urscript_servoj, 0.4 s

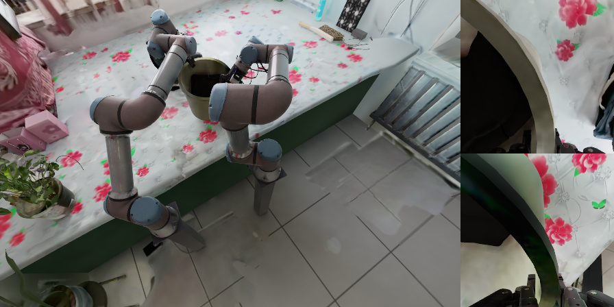R joints 53 -102 113 -77 -56 -159, 407 -254 282, 7 66 -75, -89 -29 -34, 26. L joints 48 -51 44 -102 -97 30, 682 -187 342, 15 -31 -94, 95 30 5, 26. Camera -400 35 1016, 51 -18 -84, -45 -89 -8
servoj([0.9299, -1.7820, 1.9756, -1.3412, -0.9692, -2.7680]) # right
rq_move(180) # right
servoj([0.8308, -0.8941, 0.7728, -1.7723, -1.6954, 0.5172]) # left
rq_move(180) # left

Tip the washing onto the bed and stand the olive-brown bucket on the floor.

servoj([0.9906, -1.9964, 2.4380, -2.2610, -0.6248, -2.2184]) # right
rq_move(254) # right
servoj([0.7440, -0.9671, 0.7089, -1.9118, -1.4856, 0.9263]) # left
rq_move(255) # left
